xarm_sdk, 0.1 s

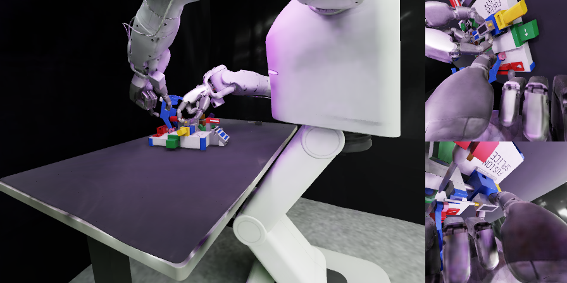R 451 98 97, -5 43 -90, -98 -19 -4, 16, tips -36 -83 196, -34 -105 195, -18 -75 99, 1 -78 90, 19 -87 80. L 514 168 141, -28 -49 -83, 83 32 -47, 35, tips -46 74 198, -44 118 198, -17 75 101, 3 76 93, 21 82 84. Camera -30 775 243, 47 -85 -26, -88 -48 0
right.set_servo_cartesian([451.2, 97.9, 97.3, -177.6, 25.4, -78.2])
right.set_gripper_position(142)
right.move_thumb(-35.9, -83.2, 195.6)
right.move_index(-33.5, -104.8, 194.8)
right.move_middle(-17.5, -74.6, 98.9)
right.move_ring(1.1, -78.3, 90.5)
right.move_little(19.4, -86.6, 80.0)
left.set_servo_cartesian([513.8, 167.8, 141.3, -150.6, 18.4, 121.0])
left.set_gripper_position(312)
left.move_thumb(-46.1, 74.1, 197.8)
left.move_index(-43.7, 118.1, 198.5)
left.move_middle(-16.6, 74.8, 100.8)
left.move_ring(2.7, 75.8, 92.7)
left.move_little(20.6, 82.5, 84.2)

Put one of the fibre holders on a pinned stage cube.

right.set_servo_cartesian([450.8, 98.3, 94.3, -177.6, 25.4, -78.0])
right.set_gripper_position(0)
right.move_thumb(-36.1, -82.7, 195.8)
right.move_index(-33.6, -104.8, 194.9)
left.set_servo_cartesian([513.8, 167.8, 141.3, -150.6, 18.3, 121.0])
left.set_gripper_position(326)
left.move_thumb(-46.0, 74.9, 197.5)
left.move_index(-43.5, 117.6, 198.4)
left.move_ring(2.8, 75.7, 92.8)
